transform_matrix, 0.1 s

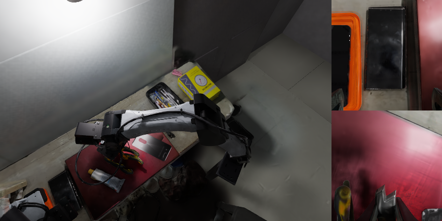R 425 -70 92, 27 4 -96, 4 -100 -3, 18. L 441 188 119, 47 -19 -86, -38 -92 0, 85. Camera 152 3 759, 25 -41 -88, -86 -52 0
right matrix: 0.963 0.037 0.266 0.425 0.027 -0.999 0.041 -0.070 0.267 -0.032 -0.963 0.092; gripper: 0.018
left matrix: 0.798 -0.383 0.466 0.441 -0.330 -0.924 -0.193 0.188 0.504 0.000 -0.864 0.119; gripper: 0.085

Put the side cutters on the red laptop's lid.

right matrix: 0.970 0.045 0.240 0.421 0.044 -0.999 0.009 -0.068 0.240 0.002 -0.971 0.071; gripper: 0.004
left matrix: 0.797 -0.383 0.466 0.441 -0.331 -0.924 -0.194 0.188 0.505 0.000 -0.863 0.119
